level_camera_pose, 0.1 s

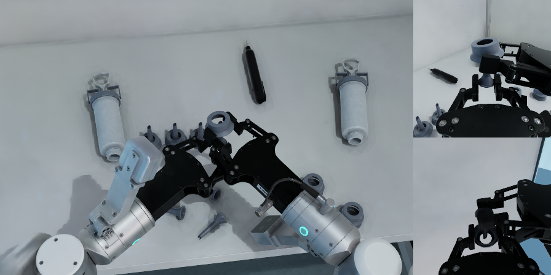R 22 613 462, -69 -17 70, -71 -1 -70, 31. L 14 651 463, 73 -9 67, 68 0 -74, 20. Camera 802, 0 81 59, 100 0 0
R505653365431483570429499430031 L503663366573491567568500426020

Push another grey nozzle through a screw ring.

R505655365431483570429499430020 L503660366573491567568500426000
